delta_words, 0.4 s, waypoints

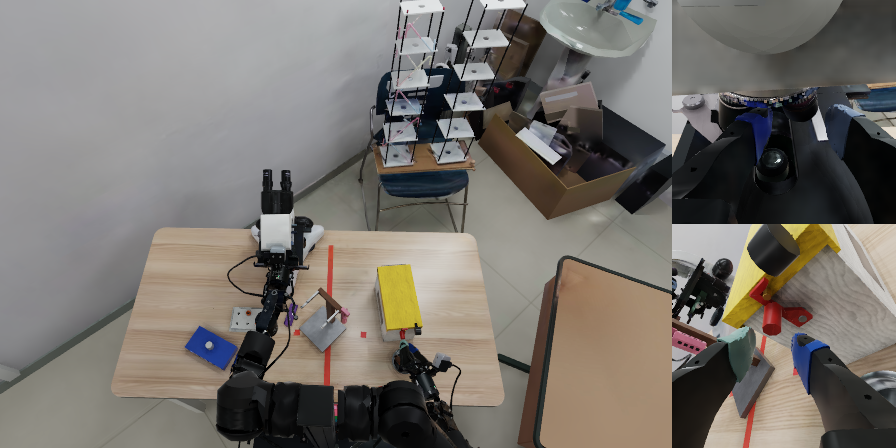R 212 1192 322, -28 18 94, 69 72 6, 25. L -152 1109 614, 7 10 99, 100 0 -7, 35. Camera 1325, 1 85 52, 100 -1 0

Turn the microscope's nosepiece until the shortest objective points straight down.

R right 0 tipaway 0 open 1 L left 22 up 3 away 2 ccw 3 open 1
